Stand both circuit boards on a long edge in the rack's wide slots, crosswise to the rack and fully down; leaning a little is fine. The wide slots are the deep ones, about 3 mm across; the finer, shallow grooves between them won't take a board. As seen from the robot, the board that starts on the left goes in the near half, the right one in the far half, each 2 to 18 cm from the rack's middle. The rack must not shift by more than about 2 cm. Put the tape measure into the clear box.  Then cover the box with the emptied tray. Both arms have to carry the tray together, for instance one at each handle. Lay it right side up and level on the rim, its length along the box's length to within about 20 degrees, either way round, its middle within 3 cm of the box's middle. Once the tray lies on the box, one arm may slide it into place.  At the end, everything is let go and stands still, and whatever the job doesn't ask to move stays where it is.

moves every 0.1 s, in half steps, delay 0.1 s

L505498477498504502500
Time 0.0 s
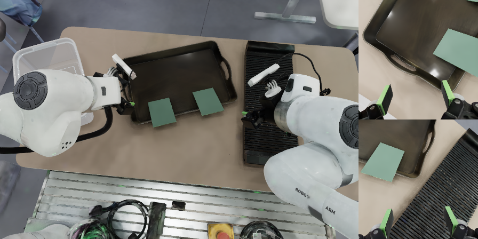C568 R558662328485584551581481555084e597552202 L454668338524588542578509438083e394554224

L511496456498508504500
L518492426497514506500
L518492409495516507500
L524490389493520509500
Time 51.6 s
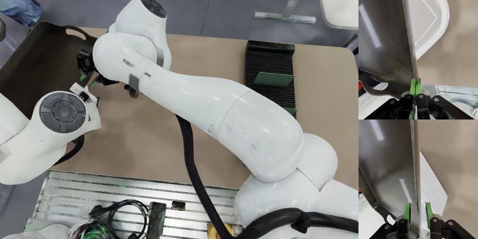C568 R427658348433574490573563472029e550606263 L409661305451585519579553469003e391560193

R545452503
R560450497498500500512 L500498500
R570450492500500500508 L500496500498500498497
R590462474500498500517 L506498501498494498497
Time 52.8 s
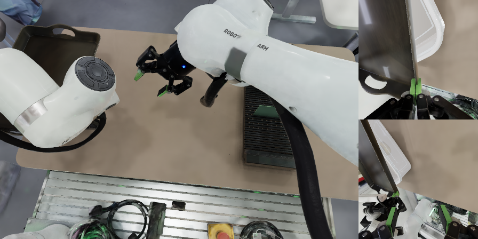C568 R481640329433574489573562473077e581561237 L421661311449586502586551495003e400555214

R553494472500500500507 L536498530500474500497
R525498487500500500505 L532498533500474500497
R509500495 L532498533500474502497
L530498535500474500497
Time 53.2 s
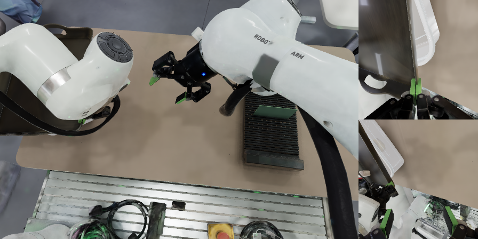C568 R487639325434574489573562472084e585558231 L428661316450586492585551511003e403555228

L528496537500474500497
L524496537500478500497
L522498534500480502497
L517498526500484502497
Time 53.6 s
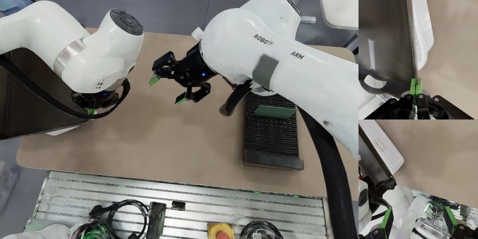C568 R487639325433574489573562472084e585558231 L434661324452586483582551526003e405556241

L510496521500486500497
L505498511500492500497
L501498506
L498498502
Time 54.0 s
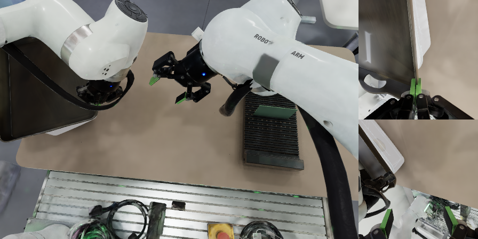C568 R487639325433574489573562472084e585558231 L435661325453586481581550529003e406557245

L498498502
L498498502
L498498502
L498498502
L498498502
hold
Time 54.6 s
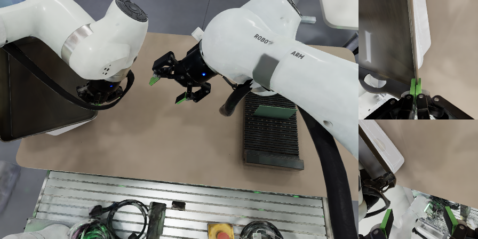C568 R487639325433574489573562472084e585558231 L435661325453586481581551530003e406557246

hold
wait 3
L500498502500500500523
L500500500500500500523
L500500500500500500521
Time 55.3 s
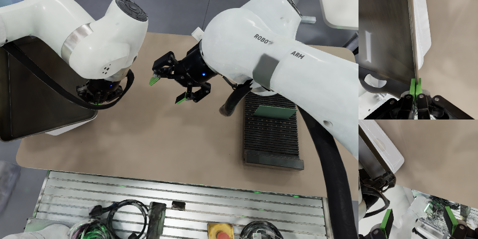C568 R487639325433574489573562472084e585558231 L435660326453586481581551530017e406557246

L502502498500500500513
L508490503500500500510
L515476506500500500506
L525456509500500500519
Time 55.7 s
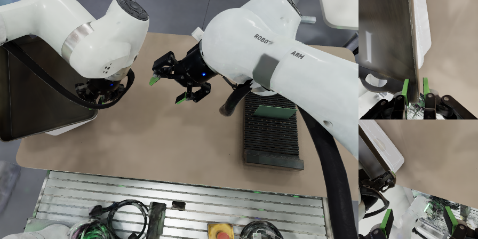C568 R487639325433574489573562472084e585558231 L436658327452586482581551530032e406558246

L529446511498500500512
L533442510498500500526
L534444512498500500517
L533446510500500498531
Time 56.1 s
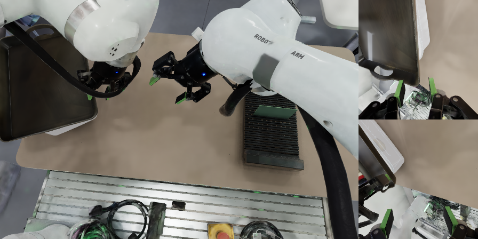C568 R487639325433574489573562472084e585558231 L442646329452586482581551530052e408558248

L531446511500498500524
L523458507498498500523
L519470508498500500514
L509488505500500500506
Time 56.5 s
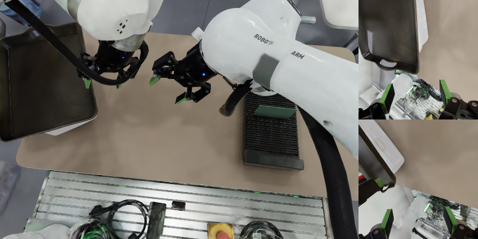C568 R487639325433574489573562472084e585558231 L448637331453586481581551530084e409559251

L502494500
hold
hold
hold
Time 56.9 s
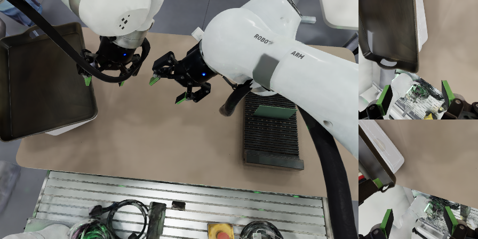C568 R487639325433574489573562472084e585558231 L448637331453586481581551530084e409560251

hold
hold
hold
hold
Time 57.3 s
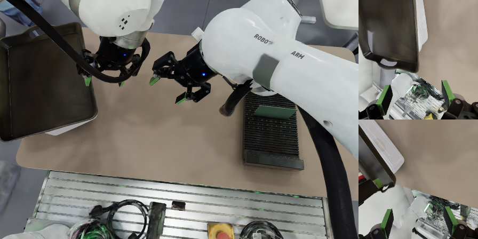C568 R487639325433574489573562472084e585558231 L448637331453586481581551530084e409560251

hold
hold
hold
hold
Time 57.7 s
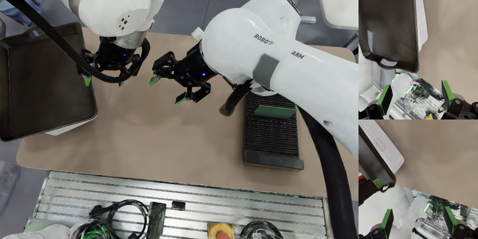C568 R487639325433574489573562472084e585558231 L448637331453586481581551530084e409560251

hold
hold
hold
hold
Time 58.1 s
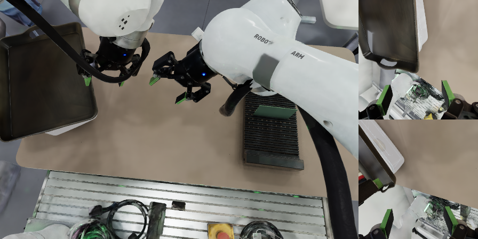C568 R487639325433574489573562472084e585558231 L448637331453586481581551530084e409560251

done
